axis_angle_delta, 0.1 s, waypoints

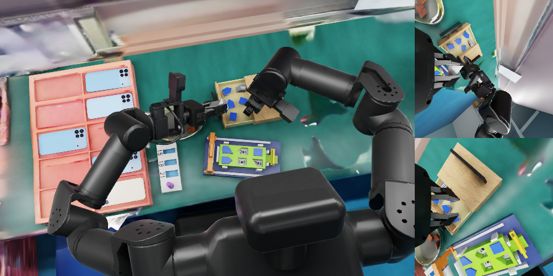R 440 -88 81, 6 13 -99, -73 69 5, 33. L 405 33 234, 23 -88 -41, -63 -46 62, 25. Camera 65 122 1175, 25 -4 -97, -14 -99 0

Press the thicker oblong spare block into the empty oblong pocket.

right position: 5.1 1.4 -1.2; rotation: 0.00 -0.22 0.98 15.1; gripper: 3.4
left position: -1.4 4.4 4.0; rotation: -0.76 0.56 0.32 24.1; gripper: 1.2
